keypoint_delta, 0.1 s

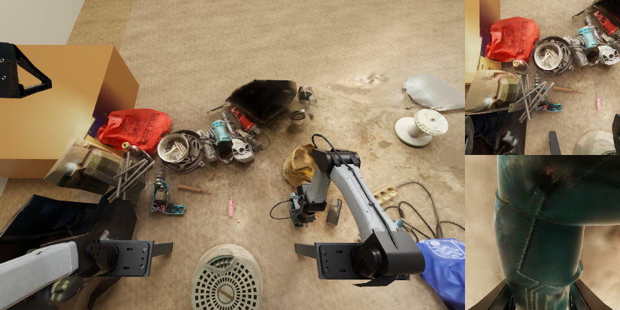R 315 1035 73, 4 99 -16, 99 -1 16, 41. L -348 249 224, 0 87 49, 100 2 -3, 98. Camera 1059, 0 93 37, 100 0 0

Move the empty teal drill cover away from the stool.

R501506489511498491489499487 L500500500
